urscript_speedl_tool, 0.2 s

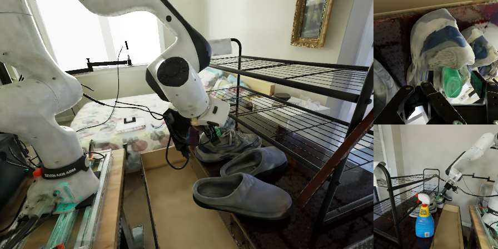R 67 313 581, 29 76 59, -35 -49 80, 59. Camera 427, -3 42 91, 100 7 0

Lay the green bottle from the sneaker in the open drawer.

speedl(in_tool([0.001, 0.000, -0.004, -0.01, -0.03, -0.02]), a=5)
rq_move(86)
